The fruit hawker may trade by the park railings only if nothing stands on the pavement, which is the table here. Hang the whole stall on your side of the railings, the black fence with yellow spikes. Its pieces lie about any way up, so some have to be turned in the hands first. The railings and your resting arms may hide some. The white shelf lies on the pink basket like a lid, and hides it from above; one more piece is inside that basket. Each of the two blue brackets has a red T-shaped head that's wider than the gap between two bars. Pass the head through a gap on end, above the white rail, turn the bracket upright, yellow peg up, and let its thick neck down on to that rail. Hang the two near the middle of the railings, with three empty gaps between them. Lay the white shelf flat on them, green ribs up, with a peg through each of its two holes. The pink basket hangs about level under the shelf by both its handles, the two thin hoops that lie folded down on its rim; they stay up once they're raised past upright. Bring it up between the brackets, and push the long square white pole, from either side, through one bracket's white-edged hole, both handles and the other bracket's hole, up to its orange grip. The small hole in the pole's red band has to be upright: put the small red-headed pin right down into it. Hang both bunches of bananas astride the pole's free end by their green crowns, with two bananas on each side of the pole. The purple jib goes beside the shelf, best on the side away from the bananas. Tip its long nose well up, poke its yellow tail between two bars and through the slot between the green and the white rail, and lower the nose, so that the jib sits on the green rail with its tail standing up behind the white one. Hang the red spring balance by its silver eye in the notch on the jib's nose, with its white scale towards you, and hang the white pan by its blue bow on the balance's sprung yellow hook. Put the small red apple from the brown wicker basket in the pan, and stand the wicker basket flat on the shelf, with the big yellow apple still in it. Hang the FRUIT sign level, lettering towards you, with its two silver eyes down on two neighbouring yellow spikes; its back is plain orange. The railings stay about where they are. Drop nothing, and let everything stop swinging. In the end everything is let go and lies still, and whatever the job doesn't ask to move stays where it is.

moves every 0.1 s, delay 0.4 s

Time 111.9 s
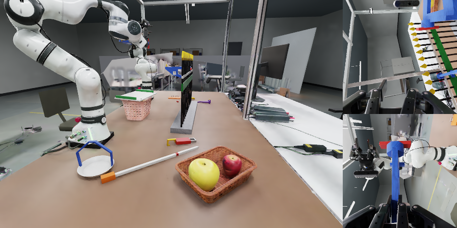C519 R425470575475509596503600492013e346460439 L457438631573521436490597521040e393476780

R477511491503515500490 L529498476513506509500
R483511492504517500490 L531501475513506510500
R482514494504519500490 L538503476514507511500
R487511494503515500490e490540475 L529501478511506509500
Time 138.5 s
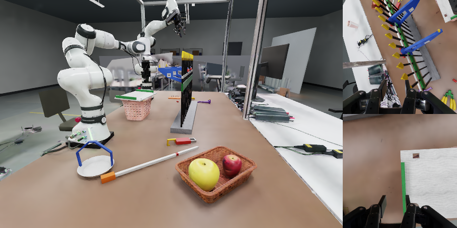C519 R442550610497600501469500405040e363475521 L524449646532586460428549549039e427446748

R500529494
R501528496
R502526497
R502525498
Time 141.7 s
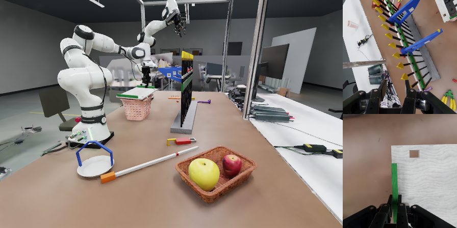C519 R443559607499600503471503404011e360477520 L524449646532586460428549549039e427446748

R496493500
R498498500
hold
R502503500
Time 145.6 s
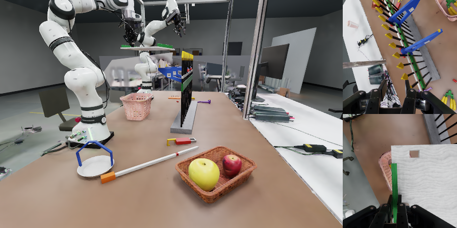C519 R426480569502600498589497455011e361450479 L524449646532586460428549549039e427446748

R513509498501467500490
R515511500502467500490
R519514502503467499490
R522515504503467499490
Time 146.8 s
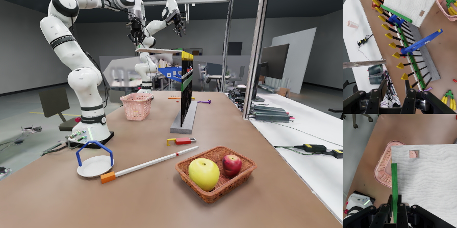C519 R440483561502600498591500541011e369446472 L524449646532586460428549549039e427446748

R544525506504468499490
R545524506504469499490
R535520508504475499490
R535519508504476498490
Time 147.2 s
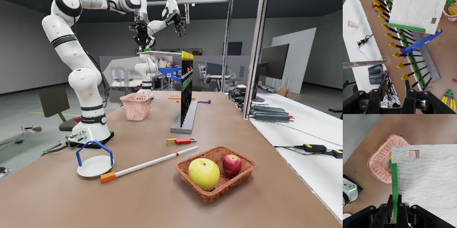C519 R452488559502600499576499565011e375445472 L524449646532586460428549549039e427446748

R537518508504476498490
R537516507504476498490
R540516506504477499490
R543515506505478499490
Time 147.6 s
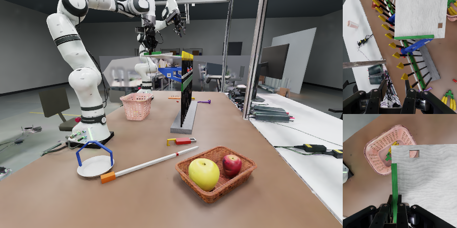C519 R465493556501600499560500580011e382444472 L524449646532586460428549549039e427446748

R544512507505478499490
R535509510505482499490
R531507511505484499490
R526505512505486499490
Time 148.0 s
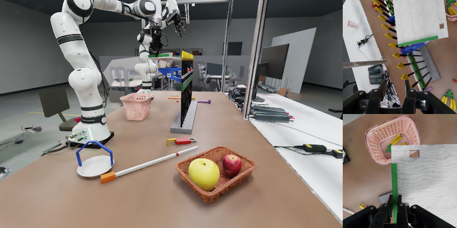C519 R475496553502600499546500589011e387443472 L524449646532586460428549549039e427446748

R524504512505487499490
R521503512504488499490
R518503513504489499490
R515504514504490499490
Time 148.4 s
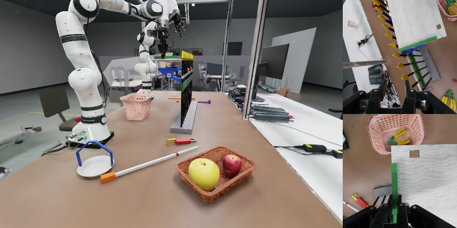C519 R487499550501600500533500594011e395443473 L524449646532586460428549549039e427446748

R512504514504491499490
R511504514504491499490
R511503514505492499490
R511504514505492499490
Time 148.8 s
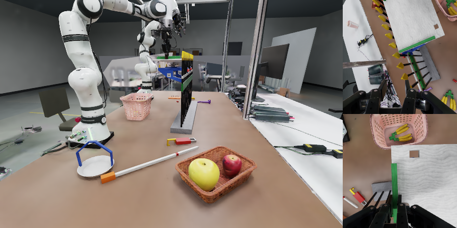C519 R492499548502600500528500596011e398444473 L524449646532586460428549549039e427446748

R509503514504493499490
R507503516504494499490
R505503517504494499490
R504503518504495499490
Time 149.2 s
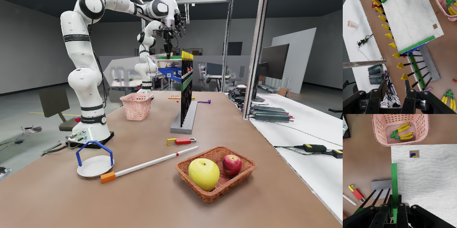C519 R495499547501600500524499597011e400444473 L524449646532586460428549549039e427446748

R504504518505495499490
R504504518505495499490
R504504518505495499490
R503503518505496499490
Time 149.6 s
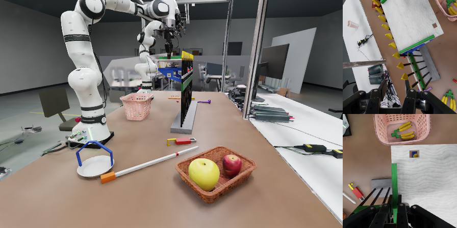C519 R495499547502600500523500597011e401444473 L524449646532586460428549549039e427446748

R502503519505497499490
R502503519505497499490
R502503519505497499490
R502503519505497499490
R502502519505497499490
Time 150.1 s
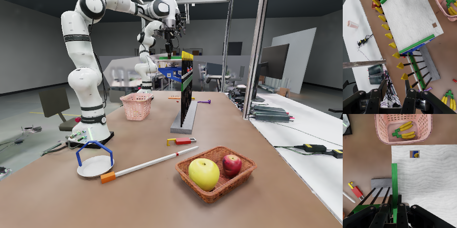C519 R496499546502600500521500598011e401444473 L524449646532586460428549549039e427446748

R502502519505497499490
R503506525506496499490
R503510530508495500490
R504513530508495500490
R505515530508495500490
R506516530508496499490
R507518530508497499490
R507519530508498498490
R508519530508498498490
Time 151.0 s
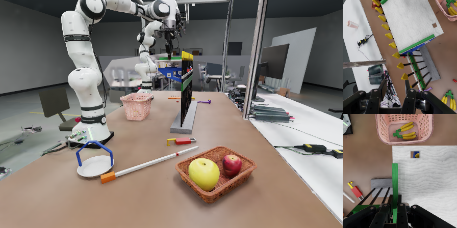C519 R496501546500600500519500598011e401444473 L524449646532586460428549549039e427446748

R508519530508498498490
R508519530508498497490
R508520530509498497490
R507522531509499497490
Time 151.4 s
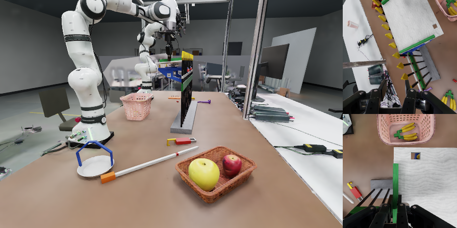C519 R496504546499600500518500598011e402444473 L524449646532586460428549549039e427446748

R507525531509499497490
R507527531508499497490
R506526531508498497490
R506523531508498497490
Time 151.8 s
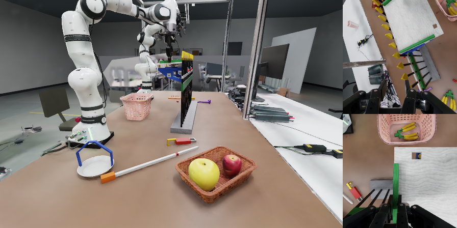C519 R496505546499600500518500598011e401444473 L524449646532586460428549549039e427446748

R505519532508498497490
R505518532507498497490
R505518532507498497528
R505518532507498497528
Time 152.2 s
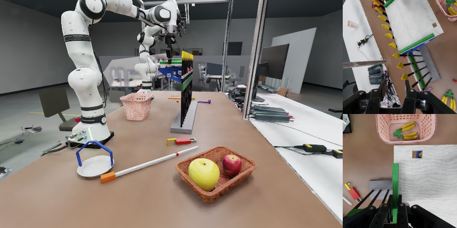C519 R496508546499600501518500598012e401444473 L524449646532586460428549549039e427446748

R505517532507499498527
R503515527506499499518
R501512523506499499508
R494510509
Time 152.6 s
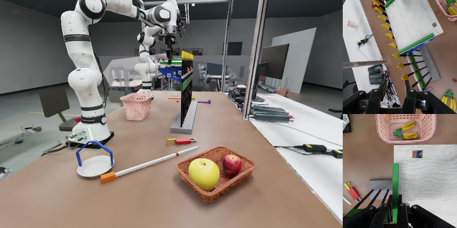C519 R497509547500600501517498598022e401444473 L524449646532586460428549549039e427446748

R493507497
R493503492
R493501491
R494500491
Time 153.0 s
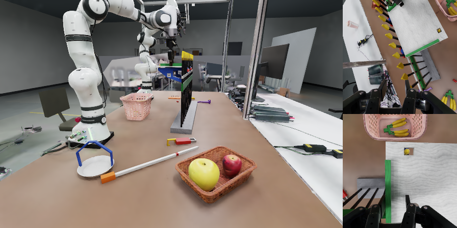C519 R499511555503600508515491598040e403445474 L524449646532586460428549549039e427446748

R495499491
R497498492
R498491492
R499486493
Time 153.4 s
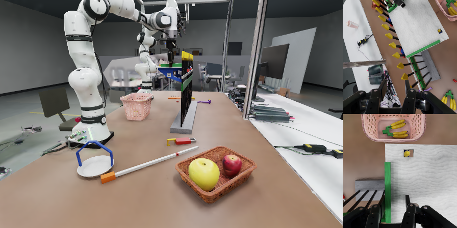C519 R498513556501600509515491598040e403445474 L524449646532586460428549549039e427446748

R499474494
R499464494
R500454496
R501447497
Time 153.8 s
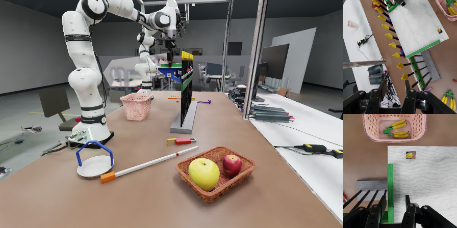C519 R497512555502600508516492598040e402444474 L524449646532586460428549549039e427446748

R502461498
R503476499
R504490500
R504496500499500503500
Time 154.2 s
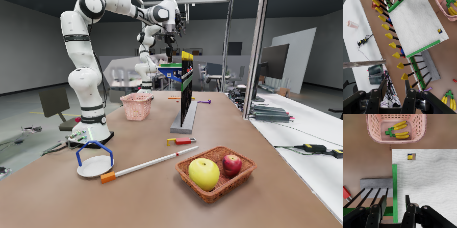C519 R496501553504600508516492598040e400444473 L524449646532586460428549549039e427446748

R505498501499500503500
R506497502
R506498502
R504499501
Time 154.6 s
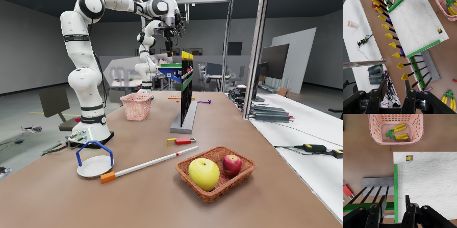C519 R496495552503600508516492598040e401444473 L524449646532586460428549549039e427446748

R502499500
hold
hold
hold
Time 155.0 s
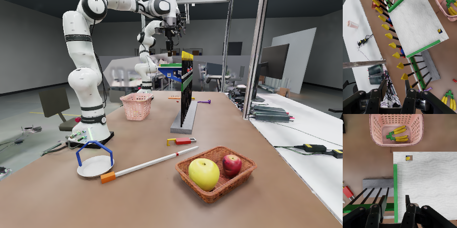C519 R497495553501600508517492598040e403444473 L524449646532586460428549549039e427446748

hold
hold
hold
hold
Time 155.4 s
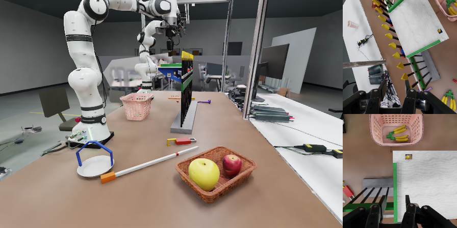C519 R497495553501600507516493598040e404445474 L524449646532586460428549549039e427446748

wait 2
R500494487500505500500 L490508492500499501500
R500487476500510500500 L480516484500498502500
R500480466500514500500 L471523476500497503500
R499484473500511500500 L474518481500497502500
R497484473501512501500 L472519482500496502500
R496485473501513501500 L471520484500495502500
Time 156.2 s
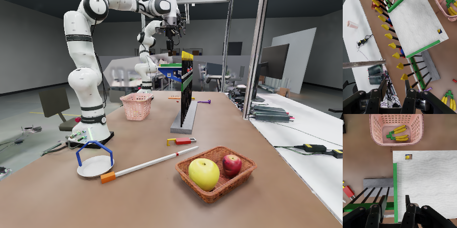C519 R498494551501600507520493598040e403444473 L523450644531586461427548549039e427446748

R497483469502515502500 L467524483500495503500
R497488478502511502500 L475518489500496502500
R497488478503512502500 L475520488500495502500
R496488477503513502500 L474521487499494502500
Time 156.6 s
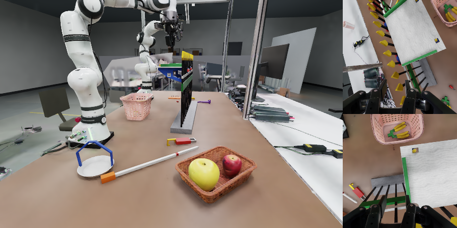C519 R498488541503600504532495595040e400444472 L515456637529588462425546548039e426446748

R496486473503515502500 L469525484500494503500
R496489479503511502500 L476519489500495502500
R496489479503511502500 L475521488500495502500
R496489479503513502500 L474522487499495502500
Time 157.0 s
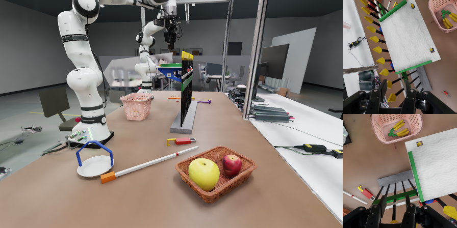C519 R498484533503600503544495589040e397443471 L507462631528589463422543545039e424446748

R497488475503515502500 L470526484500494503500
R497491482503511501500 L476520489500495503500
R497490482503511501500 L475522488500495503500
R496490482503512501500 L475523486499494504500
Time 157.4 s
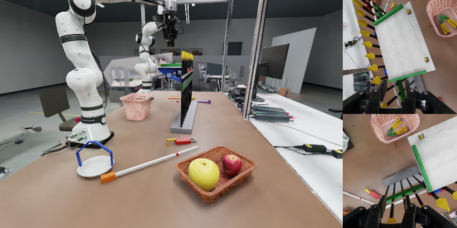C519 R498480524503600503556496583040e394443470 L500469625527590465419541543039e423446748

R495489478503515502500 L471527482499494504500
R496492484503511501500 L477522486499495503500
R497495492503507501500 L477524485500495503500
R498498500504503501500 L476526484500494504500
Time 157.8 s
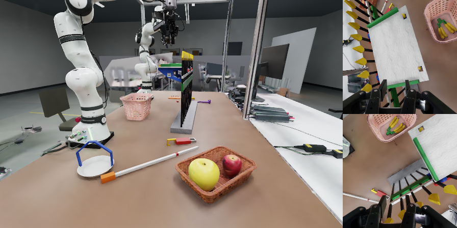C519 R498477517504600502566496575040e392443469 L492475620526591466417539540039e422446748

R498500503504501501500 L472530480500494505500
R499501503504500501500 L479523484500495504500
R499501503503500501500 L479525483500495504500e493497488
R499501502 L478526482500494504500e493497487
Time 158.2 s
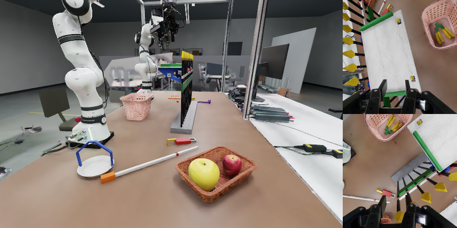C519 R498475512504600501572496569040e391443469 L486482616525591467415537537039e421445747

L475531480500494505500
L483525485500494503500
L484527485500494504500
L483528484500494504500
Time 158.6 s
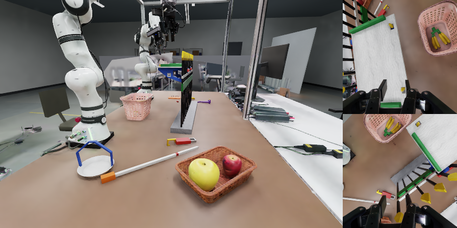C519 R497475513503600503573496568040e390443469 L478489611523592468412533534039e421445745

L480532481500493504500
L484525485501494503500
L484528484501494504500
L483529482500494504500
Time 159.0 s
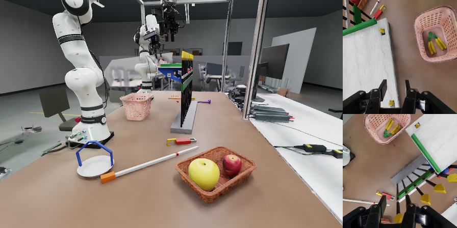C519 R497475513503600504573495568040e390443469 L471497606521593469410530531039e421444741

L480534480500493505500
L485527484500495504500
L484529483501495504500
L483530482500494504500
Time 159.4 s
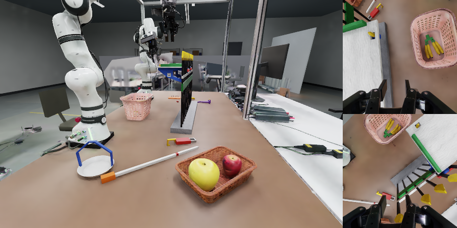C519 R497475513502600504573495568040e390443469 L465506600519594471407527526039e421443737

L480534479500493505500
L484527484500495504500
L484530483501495504500
L483531482501494505500
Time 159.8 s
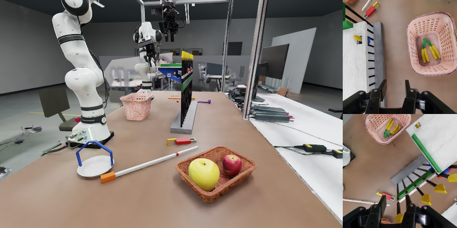C519 R497475513502600504573495568040e390443469 L460514596517594472406524523039e422442732

L480536479500494505500
L484528483500495504500
L484530483500495505500
L484532482500494505500
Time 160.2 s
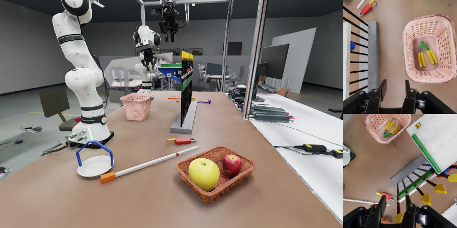C519 R497475513502600504573495568040e390443469 L455523591515595473404521520039e423442726

L482536479500493505500
L485529483501495504500
L485531482501495504500
L486532480501494504500
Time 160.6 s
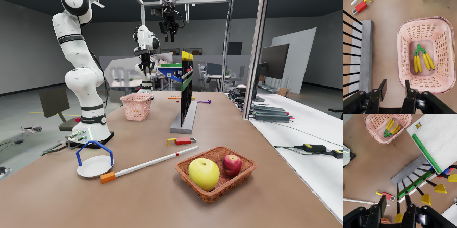C519 R497475513502600504573495568040e390443469 L450532586513596474403518516039e424442720

L484535476500494505500
L488527480500495504500
L488528477501495503500
L488530475501494503500
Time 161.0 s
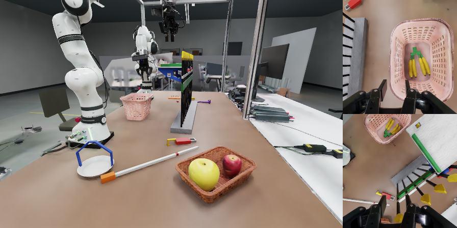C519 R497475513503600504573495568040e390443469 L445543581510596475402513512039e426442711

L486534472501494504500
L490527477501496503500
L490530476501496503500
L489531474500495502500
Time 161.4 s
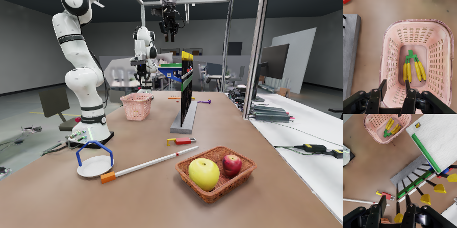C519 R497475513503600504573495568040e390443469 L441551577507597475401510508039e428443705

L488533473500494502500
L490528476500495502500
L492525478501496502500
L494521479501496502500
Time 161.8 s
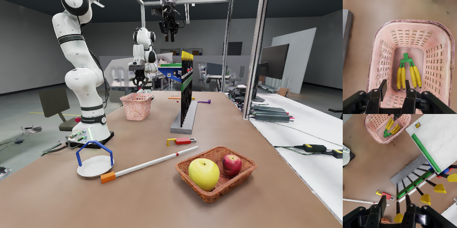C519 R497475513503600504573495568040e390443469 L436562572504597476400505504039e430446695

L496518481500496502500
L496516482500497501500
L497514484500497501500e510511482
L499511486e509510484
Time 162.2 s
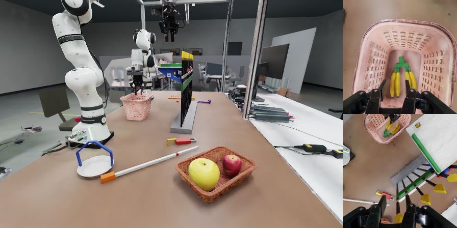C519 R497475513503600504573495568040e390443469 L432570568502597477400503500039e431449687

L500509487
L502508487
L502508488500497501500
L501508488500497501500
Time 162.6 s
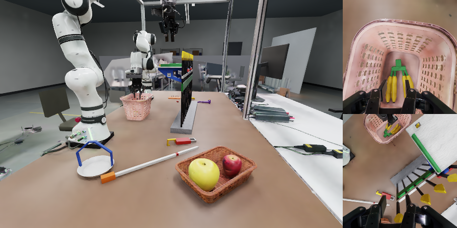C519 R497475513503600504573495568040e390443469 L429575565501597478400501499039e432452683

L502506490
L502503491
L503501492
L503500493
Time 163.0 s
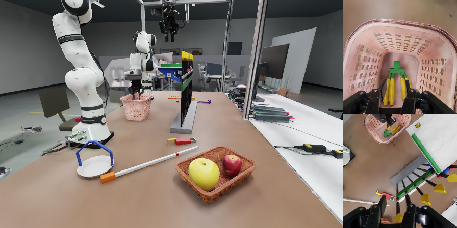C519 R497475513503600504573495568040e390443469 L429577564501598478400500498039e433453681

L504500493
L504500493
L503500494
L503501496
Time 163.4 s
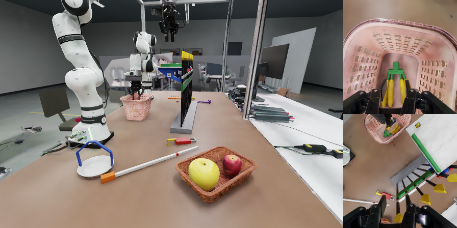C519 R497475513503600504573495568040e390443469 L428578563500598478400500497039e433454679

L502501499
hold
hold
L499499502
